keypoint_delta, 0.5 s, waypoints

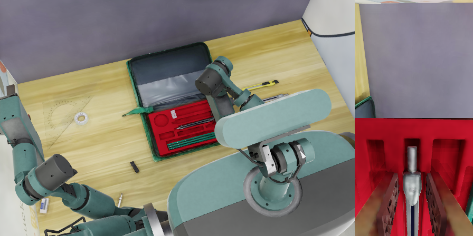R 119 1168 618, 0 100 -1, 29 -1 -96, 18. L -374 858 484, -34 35 88, -12 -94 32, 86. Camera 1196, 0 89 46, 100 0 0

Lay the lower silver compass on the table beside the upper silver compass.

R500500499504501487496501515 L500500500500500500500500500
